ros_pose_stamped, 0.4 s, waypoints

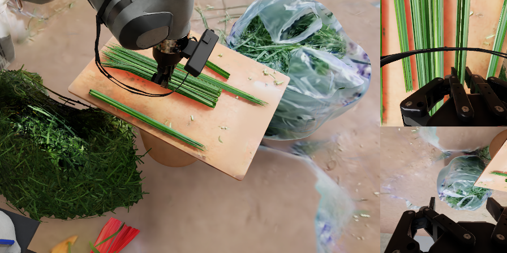R 353 -432 395, 48 0 -88, -3 100 -2, 87. L 508 122 81, -1 -1 -100, -99 11 1, 17. Camera 1 -11 854, 46 3 -89, 29 -95 11
right_pose: {position: {x: 0.3531, y: -0.4321, z: 0.3947}, orientation: {x: -0.016, y: 0.969, z: -0.005, w: 0.247}}
right_gripper: {position: 0.0872}
left_pose: {position: {x: 0.5078, y: 0.1218, z: 0.0811}, orientation: {x: 0.666, y: -0.746, z: -0.001, w: 0.007}}
left_gripper: {position: 0.0173}

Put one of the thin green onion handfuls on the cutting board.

left_pose: {position: {x: 0.5088, y: 0.1241, z: 0.0288}, orientation: {x: 0.667, y: -0.745, z: -0.001, w: 0.004}}
left_gripper: {position: 0.0000}
